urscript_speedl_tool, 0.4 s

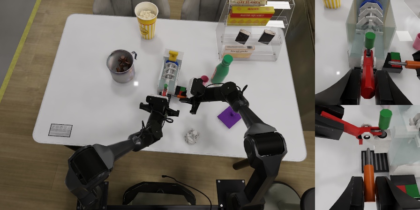R 124 862 391, -73 65 20, 27 -1 96, 11. L 29 843 369, 21 48 85, 97 -2 -22, 13. Camera 978, 1 92 38, 100 -1 0

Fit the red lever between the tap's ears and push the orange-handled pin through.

speedl(in_tool([0.009, -0.006, 0.022, 0.02, 0.01, 0.02]), a=5) # right
rq_move(255) # right
speedl(in_tool([0.010, -0.006, 0.014, 0.00, 0.03, 0.04]), a=5) # left
rq_move(255) # left
